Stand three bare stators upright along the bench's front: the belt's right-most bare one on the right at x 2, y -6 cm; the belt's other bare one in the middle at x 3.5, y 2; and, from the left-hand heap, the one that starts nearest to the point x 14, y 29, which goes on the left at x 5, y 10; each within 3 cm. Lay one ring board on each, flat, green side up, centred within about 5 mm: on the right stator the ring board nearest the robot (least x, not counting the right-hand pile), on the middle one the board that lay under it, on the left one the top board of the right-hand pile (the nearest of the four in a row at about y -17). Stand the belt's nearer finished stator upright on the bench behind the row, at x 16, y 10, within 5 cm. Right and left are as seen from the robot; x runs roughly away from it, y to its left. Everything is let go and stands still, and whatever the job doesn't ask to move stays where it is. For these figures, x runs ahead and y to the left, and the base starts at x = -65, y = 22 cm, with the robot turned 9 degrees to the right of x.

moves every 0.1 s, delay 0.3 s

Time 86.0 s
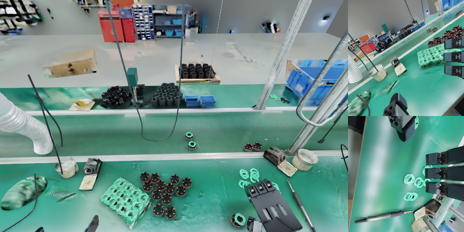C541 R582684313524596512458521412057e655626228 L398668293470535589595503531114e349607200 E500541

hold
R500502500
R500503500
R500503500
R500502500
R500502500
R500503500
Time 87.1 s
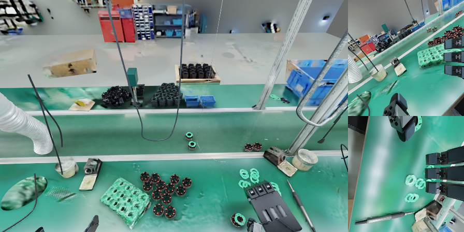C541 R582685312524597511459520411057e655626228 L398668293470535589595503531114e349607200 E500541

R500503500
R500502500
hold
hold
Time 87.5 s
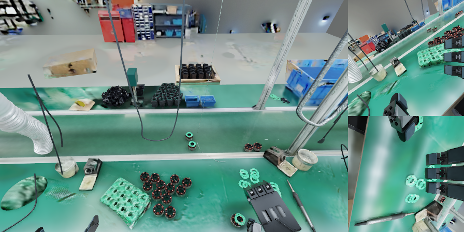C541 R582686312523597511459520411057e655626229 L398668293470535589595503531114e349607200 E500541

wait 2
R500503500
R501505500
R500504500
R499503500
R499502501
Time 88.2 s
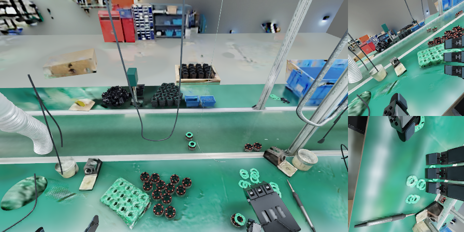C541 R582687312523597511459520411057e654626229 L398668293470535589595503531114e349607200 E500541

R499502501
R497501501
R496500501
R495500501
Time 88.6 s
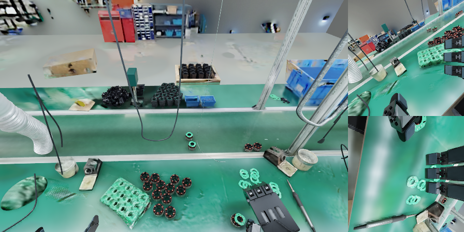C541 R582688312523597511459520411057e654627229 L398668293470535589595503531114e349607200 E500541

R495500501
R495500502
R496500502
R496500501
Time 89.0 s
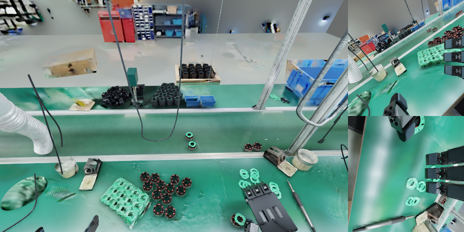C541 R580689313523597511458520411057e652628229 L398668293470535589595503531114e349607200 E500541

R495500501
R499497500
R503495499
R498495498
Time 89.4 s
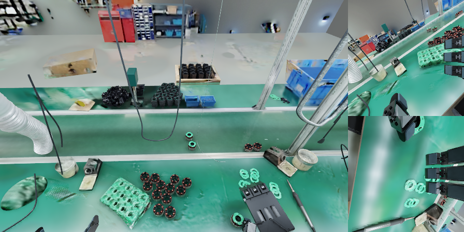C541 R578689313523597511459520411057e651629229 L398668293470535589595503531114e349607200 E500541

R491497497
R489497497
R491497497
R492498497
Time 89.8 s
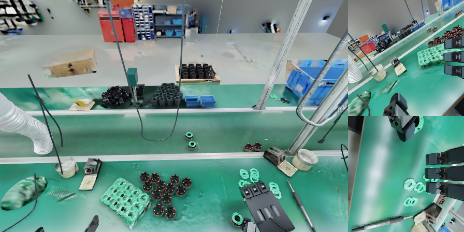C541 R578687313524596512459521411057e651629229 L398668293470535589595503531114e349607200 E500541

R492498497
R493498498
R494499498
R495499498
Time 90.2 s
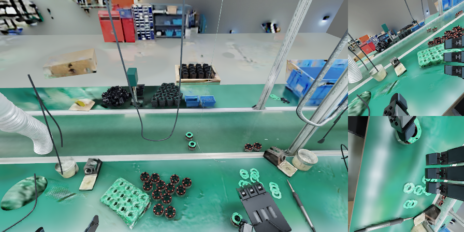C541 R574686311524596511459521411057e648630227 L398668293470535589595503531114e349607200 E500541

R495499498
R495499499
R495499499
R496499499
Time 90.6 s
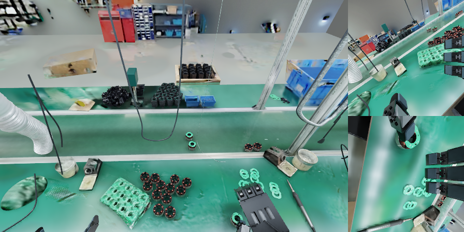C541 R572686310524596511459520411057e646631226 L398668293470535589595503531114e349607200 E500541

R497499499
R497499499
R497499499
R497499499
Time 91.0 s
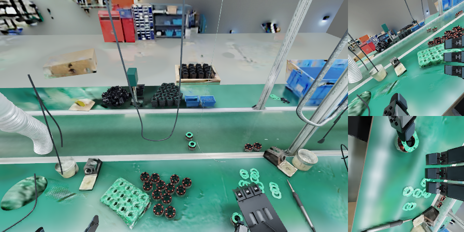C541 R570685310524597511459520411057e645631226 L398668293470535589595503531114e349607200 E500541

R498499499
R498499499
R497500499
R497500499
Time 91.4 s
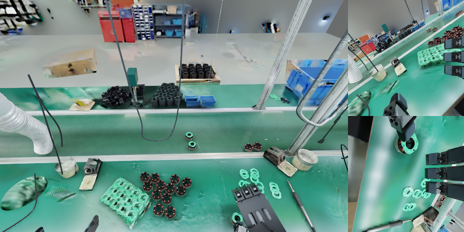C541 R569685309524596511459520411057e644631225 L398668293470535589595503531114e349607200 E500541

R497499499
R498499499
R498499499
R498500500
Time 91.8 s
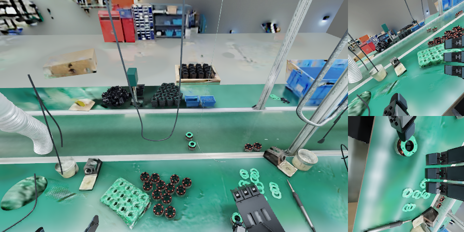C541 R567685309524597511459520411057e643632225 L398668293470535589595503531114e349607200 E500541

R498500500
hold
hold
hold
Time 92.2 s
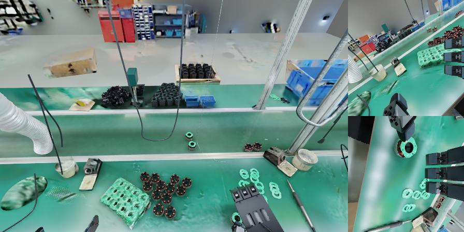C541 R567684309524597511459520411057e643632225 L398668293470535589595503531114e349607200 E500541

hold
R500494500501500500540
R500488500501500500540
R500486500500500500512
R500487499
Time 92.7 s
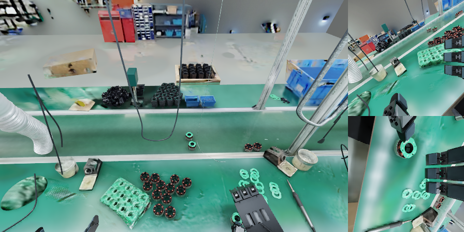C541 R566684309524596511459521411071e642632225 L398668293470535589595503531114e349607200 E500541

R500487499
R500487500
R500493500
hold
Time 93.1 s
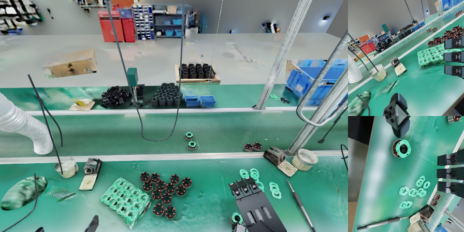C541 R566678309523596512459521411097e643631223 L398668293470535589595503531114e349607200 E500541

hold
hold
R506501509501504500500e494503501
R522504532504515502500e481512505
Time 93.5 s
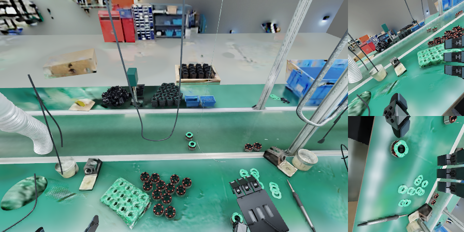C541 R566675309523597512459521411097e643631223 L398668293470535589595503531114e349607200 E500541

R543507556507528504500e465521512
R561506566509538505500e452526520
R573507560510545506500e442526526
R572509541509547507500e437521530
R562510520507545508500e440514532
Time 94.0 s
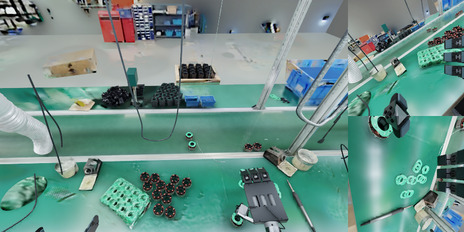C541 R580677325524596512434525429097e633636226 L398668293470535589595503531114e349607200 E500541

R545512503504539508500e446508530
R528512493502529506500e458503524
R513506493501517503500e475500515
R504502497500507501500e490500506
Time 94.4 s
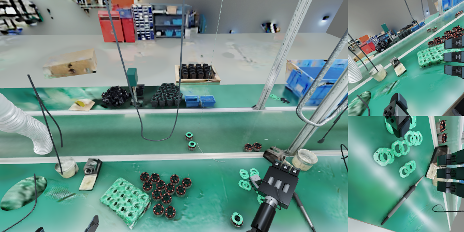C541 R608681340521597508403522489097e609644238 L398668293470535589595503531114e349607200 E500541

hold
hold
hold
hold
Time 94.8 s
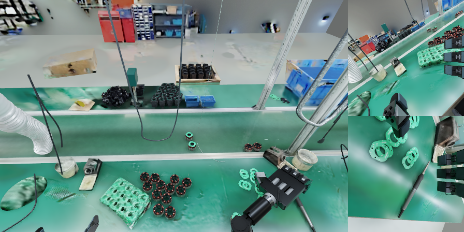C541 R614684338519598505402518510097e599645244 L398668293470535589595503531114e349607200 E500541

R499504500
R500508499
R500508499
R500507499
R499506500
R500505500
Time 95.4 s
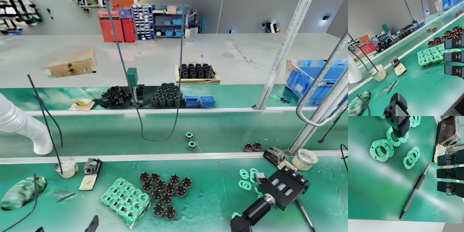C541 R614686338519598505402518511097e599645245 L398668293470535589595503531114e349607200 E500541

R500504500
R500504500
R500504500
R500504500
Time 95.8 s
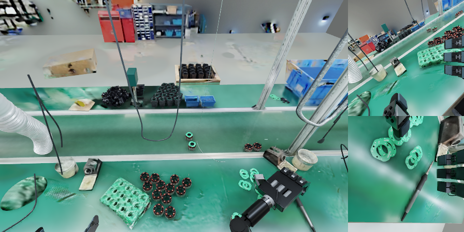C541 R614688337519598505402518511097e598645245 L398668293470535589595503531114e349607200 E500541

R500504500
R500503500
R500503499
R500503499
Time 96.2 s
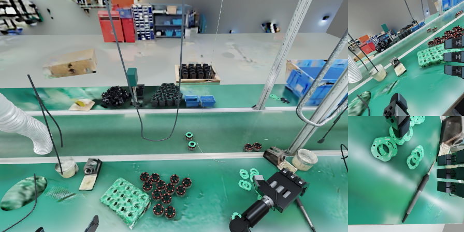C541 R614690337519598505402518511097e598645246 L398668293470535589595503531114e349607200 E500541

R500502500
R500503500
R500503500
R499503500
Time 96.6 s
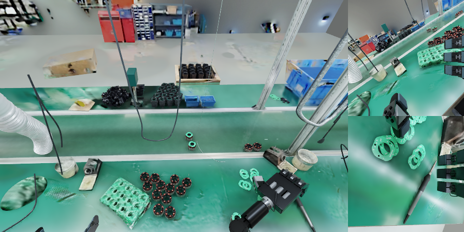C541 R614691337519598505402518511097e598645246 L398668293470535589595503531114e349607200 E500541

R499503500
R500502500
R500502500
R500502500
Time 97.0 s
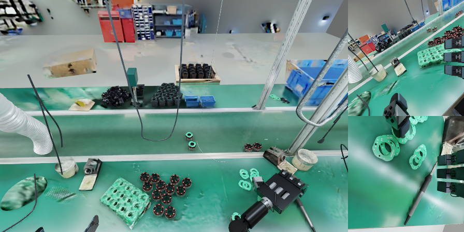C541 R614692337519598505402518511097e597645246 L398668293470535589595503531114e349607200 E500541

hold
hold
hold
hold
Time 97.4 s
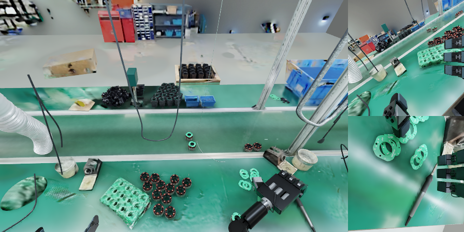C541 R614693337519598505402518511097e597645247 L398668293470535589595503531114e349607200 E500541

R500504500
R499507500
R499505500
R500503500
R500502500
R500502500
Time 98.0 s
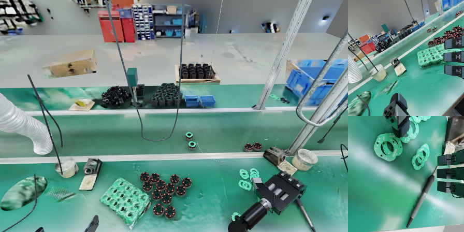C541 R614695337519598505402518511097e596645247 L398668293470535589595503531114e349607200 E500541

R500501495
R500501490
R499501488
R499500487
